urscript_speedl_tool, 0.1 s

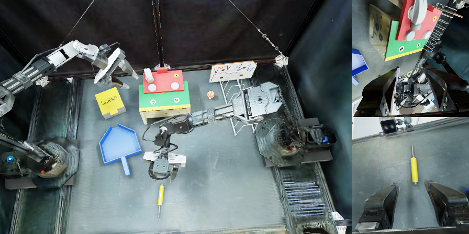R -60 908 162, -8 72 -69, -99 1 12, 46. L -176 747 494, 70 71 -10, 67 -61 41, 44. Camera 983, -1 91 42, 100 2 0

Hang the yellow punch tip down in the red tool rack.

speedl(in_tool([0.003, 0.011, 0.027, 0.00, 0.00, 0.00]), a=5) # right
rq_move(62) # right
speedl(in_tool([-0.002, -0.004, 0.000, 0.00, 0.00, 0.00]), a=5) # left
rq_move(63) # left
